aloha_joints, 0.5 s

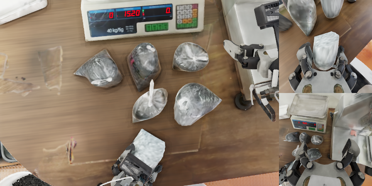R joints 27 -12 -23 -136 5 49 28, 454 -243 279, 81 11 -58, 14 -99 0, 119. L joints 84 -49 -17 -119 78 34 -17, 240 6 29, 69 -54 -48, -65 -75 -8, 80. Camera 231 19 875, 21 -3 -98, -12 -99 0
[1.465, -0.848, -0.295, -2.083, 1.361, 0.598, -0.293, 0.67, 0.477, -0.203, -0.399, -2.370, 0.082, 0.855, 0.490, 0.99]

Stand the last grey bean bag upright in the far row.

[1.454, -0.828, -0.295, -2.158, 1.385, 0.610, -0.331, 0.32, 0.477, -0.203, -0.399, -2.370, 0.082, 0.855, 0.490, 0.99]
